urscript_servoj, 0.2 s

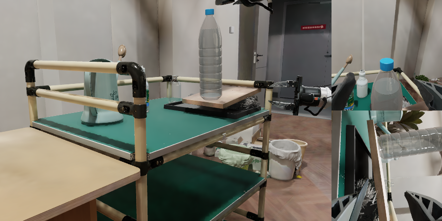R joints -112 -57 89 -91 -63 -22 -24, 445 -255 109, 92 39 3, 0 -6 100, 58. L joints 133 76 -136 -117 -140 -38 45, 529 -53 425, 93 -33 -15, -32 -94 9, 79. Camera 5 829 262, 66 -72 -19, -74 -67 0
servoj([-1.9558, -0.9910, 1.5588, -1.5955, -1.0948, -0.3782, -0.4237]) # right
rq_move(83) # right
servoj([2.3196, 1.3303, -2.3729, -2.0472, -2.4403, -0.6633, 0.7803]) # left
rq_move(20) # left

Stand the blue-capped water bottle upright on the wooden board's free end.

servoj([2.2995, 1.3192, -2.3763, -2.0762, -2.4397, -0.6713, 0.7902]) # left
rq_move(17) # left
